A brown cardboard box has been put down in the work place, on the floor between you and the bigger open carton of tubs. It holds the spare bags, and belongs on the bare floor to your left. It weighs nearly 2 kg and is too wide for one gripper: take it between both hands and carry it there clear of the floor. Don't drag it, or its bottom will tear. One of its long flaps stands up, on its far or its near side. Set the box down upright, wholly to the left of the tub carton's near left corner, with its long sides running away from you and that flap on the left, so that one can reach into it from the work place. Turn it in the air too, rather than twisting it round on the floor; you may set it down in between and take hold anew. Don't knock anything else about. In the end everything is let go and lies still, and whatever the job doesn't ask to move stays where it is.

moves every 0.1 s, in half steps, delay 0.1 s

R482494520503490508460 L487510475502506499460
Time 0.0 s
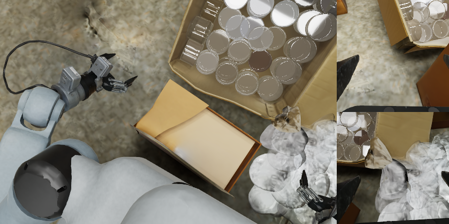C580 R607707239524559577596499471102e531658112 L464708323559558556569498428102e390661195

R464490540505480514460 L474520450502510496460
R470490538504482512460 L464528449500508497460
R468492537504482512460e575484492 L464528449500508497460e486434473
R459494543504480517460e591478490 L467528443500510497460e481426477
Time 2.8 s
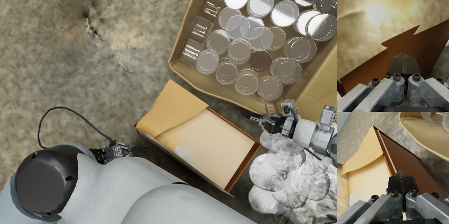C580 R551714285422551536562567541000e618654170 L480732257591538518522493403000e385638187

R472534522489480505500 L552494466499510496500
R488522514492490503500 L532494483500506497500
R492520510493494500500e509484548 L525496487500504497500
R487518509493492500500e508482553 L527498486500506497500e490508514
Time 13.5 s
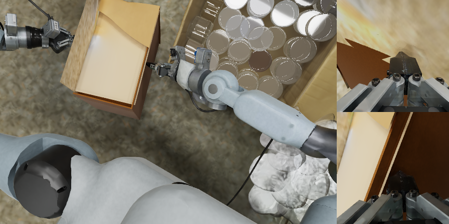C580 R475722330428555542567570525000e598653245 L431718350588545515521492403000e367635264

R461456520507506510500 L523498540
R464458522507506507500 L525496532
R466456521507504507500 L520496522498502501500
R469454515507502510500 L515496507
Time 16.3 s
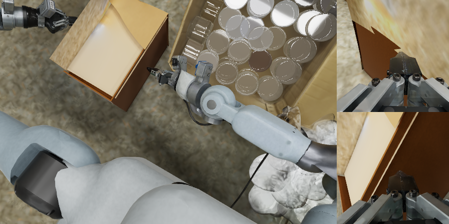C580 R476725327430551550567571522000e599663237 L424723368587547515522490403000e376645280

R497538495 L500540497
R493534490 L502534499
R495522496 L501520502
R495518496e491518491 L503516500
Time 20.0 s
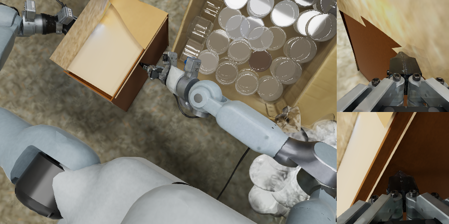C580 R469733334430550551567571522000e589672239 L433734368586548516523491403000e377647283

R498496501 L509494496
R500496503 L509494496
R498496501 L509494496
R500496500 L509494496
R500496500 L509494496
R498496501 L508496497
L508496497
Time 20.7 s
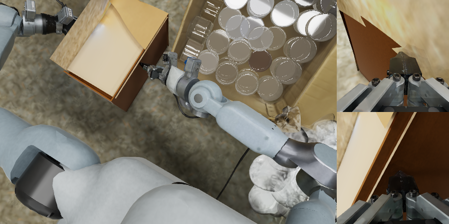C580 R469733334430550551567571522000e589672238 L434734368586548516523491403000e377647282

L508496497
L508496497
L508496497
R496490505 L508500487
R492482510 L509506479
R491476511 L514502478
R486468512 L519498475
R485462513 L521492478
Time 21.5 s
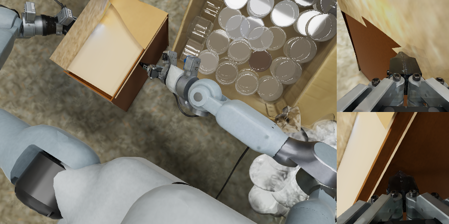C580 R469732334431552550568570521000e589672239 L433734368586548519525492404000e376645282

R483454514505500504500 L522488480497506500500
R481450515506500505500e494504502 L522482482498506497500
R479446512506498505500e496504501 L523478484499506496500
R480446509505498507500 L526472484499506496500
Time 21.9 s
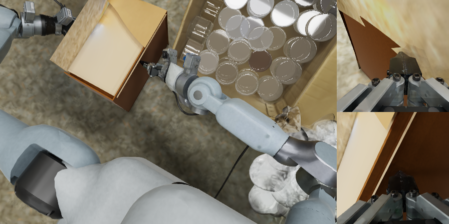C580 R470730335432554551570569520000e588672239 L432733367585550519526491404000e375641282

R479444508505498507500 L526466484499506496500
R480444509505498507500 L524466486498508494500
R482444513506498508500 L521470485498508494500
R482450513506500508500 L521474485498508494500
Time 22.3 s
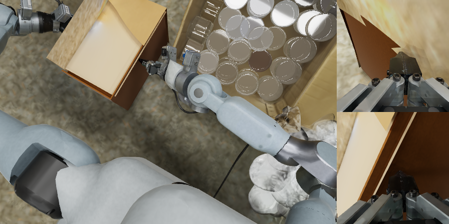C580 R469726335432554550569569520000e589671239 L432729368584550519527491404000e374637282

R482452513505500507500 L521476485499508496500
R482460510505498507500 L524482486499506496500
R482464510506498505500 L524486486499506496500
R480468507506498505500 L524488486501506494500
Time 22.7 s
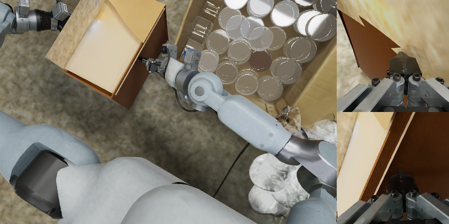C580 R469724336432553551569569520000e589671240 L432727368584550519527491404000e374635283

R480468507505498507500 L524488486500508493500
R480468507505498507500 L527488486500508493500
R480468507505498507500 L524488486499506496500
R480468507505498507500 L523490484499506496500
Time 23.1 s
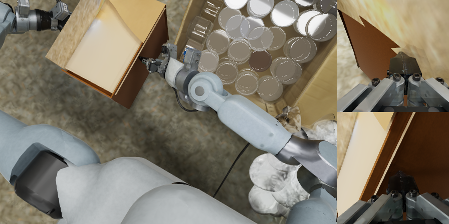C580 R469724336432553551569569520000e589671240 L432727368585550519526491404000e374635283

R480468507505498507500 L526490484499506496500
R480468507505498507500 L525488487500506493500
R480468507505498507500 L524488486500506493500
R480468507505498507500 L524488486501508494500
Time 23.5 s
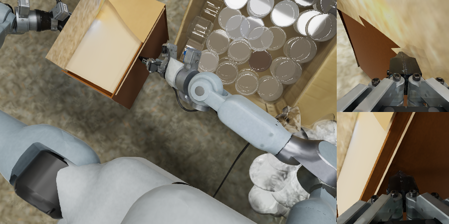C580 R469724336432553551569569520000e589671240 L432727368584550519527491404000e374635283

R480468507505498507500 L523488484499508496500
R479468505505498507500 L523488484499506496500
R479468505505498507500 L523488484498506494500
R480468507505498507500 L524490486498506494500
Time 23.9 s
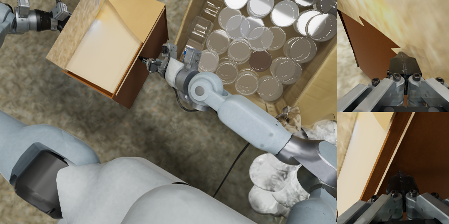C580 R469724337432553551569569520000e589671240 L432727368584550519527491404000e374634283

R480468507505498507500 L525488487501506494500
R479468505505498507500 L523490484499508496500
R479468505505498507500 L523490484499508496500
R480466507505498507500 L524488486500506493500
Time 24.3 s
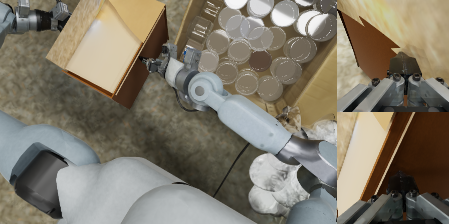C580 R469724337432553550569569520000e589671240 L432727368584550519526491404000e374635283

R480468507505498507500 L523490484498506494500
R480468507505498507500 L523492484499506496500
R480466507506498505500 L523492484499508496500
R480466507506498505500 L523490484499508496500
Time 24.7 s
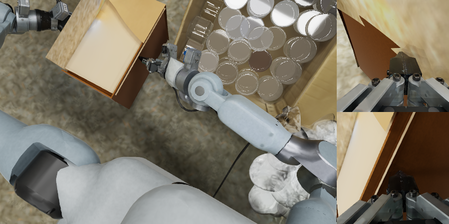C580 R469724336432553550569569520000e589671240 L432727368584550519526491404000e374635283

R480466507505498507500 L524488486500506493500
R479468505505498507500 L522490482498506494500
R479468505505498507500 L522490482499506496500
R479468505505498507500 L523490484499506496500
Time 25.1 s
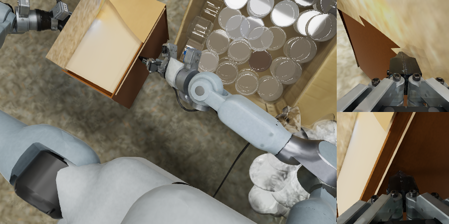C580 R469724337432553550569569520000e589671240 L432727368585550519526491404000e374635283

R479468505505498507500 L524488486501506494500
R479468505505498507500 L525488487500506493500
R479468505505498507500 L525488487500506493500
R479468505505498507500 L525488487499508496500
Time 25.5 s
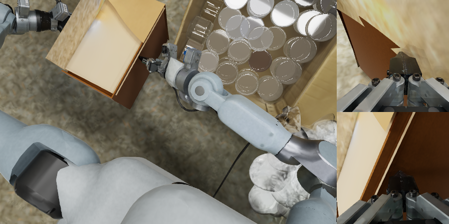C580 R469724337432553550569569520000e589671240 L432727368585550519527491404000e374635283

R479468505505498507500 L523490484499508496500
R479468505505498507500 L523488484498506494500
R479468505505498507500 L522490482498506494500
R479468505505498507500 L522490482499508496500
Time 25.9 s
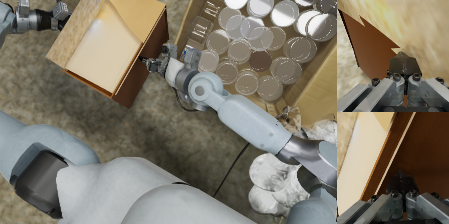C580 R469724337432553550569569520000e589671240 L432727368585550519527491404000e374635283

R479468505505498507500 L523490484499508496500
R479468505505498507500 L523490484499508496500
R479468505505498507500 L523490484499506496500
R479468505505498507500 L522492482498506494500
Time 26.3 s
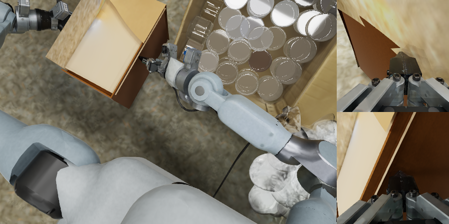C580 R469724337432553550569569520000e589671240 L432727368585550519526491404000e374635283

R479468505505498507500 L523490484498506494500
R479468505505498507500 L524488486499506496500
R479468505505498507500 L523490484499508496500
R479468505505498507500 L523490484501508494500
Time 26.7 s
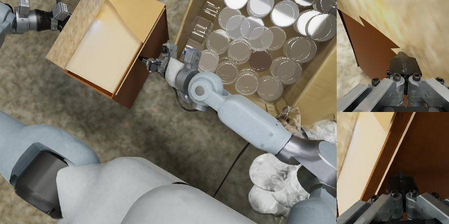C580 R469724337432553550569569520000e589671240 L432727368584550519526491404000e374635283

R479468505505498507500 L524488486500506493500
R479468505505498507500 L523490484498506494500
R479468505505498507500 L523490484498506494500
R479468505505498507500 L523490484499506496500
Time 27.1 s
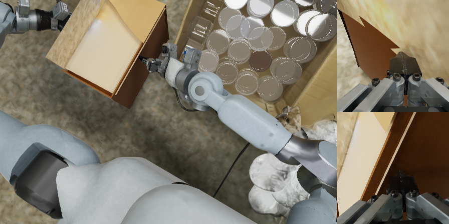C580 R469724337432553550569569520000e589671240 L432727368585550519526491404000e374635283

R480472507505498507500 L522494482499506496500
R480476507505498507500 L523498484499508496500
R479482505505498507500 L525502487500506493500
R475486503505498507500 L522506487500506493500
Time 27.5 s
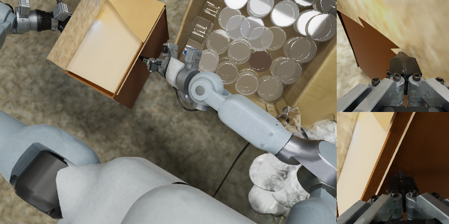C580 R470725337432553551569569520000e589671240 L432728368585550519526491404000e374636283

R474488501505498507500 L521510485499506496500
R475488503505498507500 L520510486499506496500
R475484506505498507500 L521506488499506496500
R475482506506498508500 L521504488498506494500
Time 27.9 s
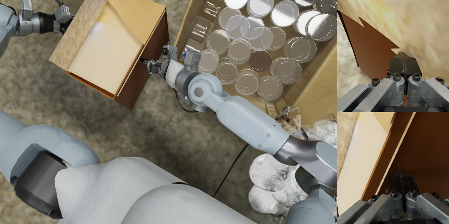C580 R470728337433554551570569520000e588672239 L432731368585550518526492404000e375640282

R478484503506498508500 L519502489498506494500
R480490499503498508500 L516504489499506496500
R485500493502496506500 L509506489499506496500
R489508488503496505500e494518485 L502508489498506497500
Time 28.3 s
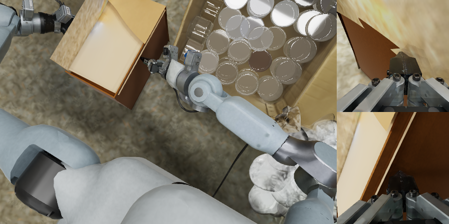C580 R470729338432552552569569521000e588673239 L432733369585549518526492404000e376644282

R496512481e499518478 L494508495
R500512476 L485506503
R505506472 L475502510
R508500473 L472494512
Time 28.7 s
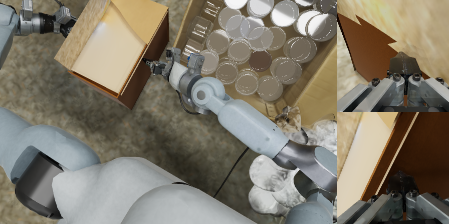C580 R472730337431550553568570522000e589675236 L431733368587548515522490403000e378648283

R507498475 L476496507
R516504484 L480496507
R518506487 L483496504
R516506489 L485496506
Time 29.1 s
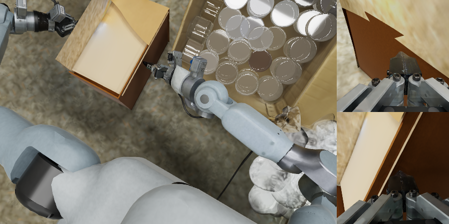C580 R473729334430549552566571523000e591674234 L427733369587548515522490403000e379649284

R518506490 L485494506
R518506490 L485496506
R516506491 L488498504
R510508493e502506489 L492498503e499490506
